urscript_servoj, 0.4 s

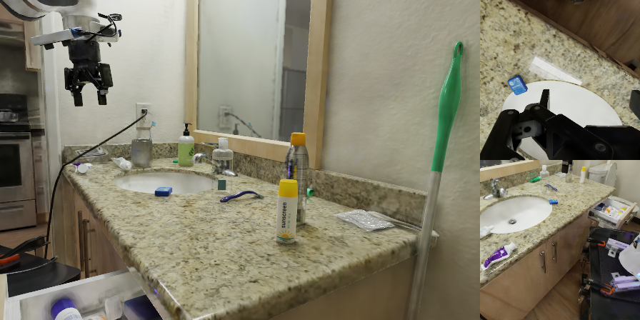R joints -8 -34 -11 -148 -10 116 -12, 349 -141 237, 4 -6 -100, 5 100 -6, 88. Camera -278 -844 235, 91 39 -15, 40 -92 3
servoj([-0.1414, -0.5985, -0.1906, -2.5820, -0.1782, 2.0297, -0.2053])
rq_move(0)

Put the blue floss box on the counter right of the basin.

servoj([-0.1363, -0.4888, -0.2644, -2.5539, -0.1891, 2.1141, -0.3446])
rq_move(63)
